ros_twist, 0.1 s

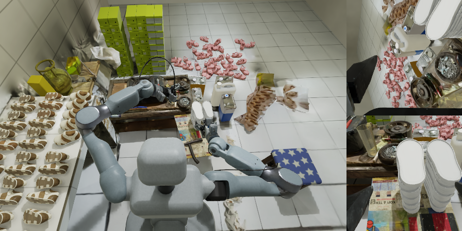R 485 -240 514, 87 11 -48, 13 -99 -1, 101. L 624 -97 625, 32 -75 -58, -40 45 -80, 95. Camera -166 -37 1580, 55 0 -84, -2 -100 -1

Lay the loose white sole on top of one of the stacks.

finished: true
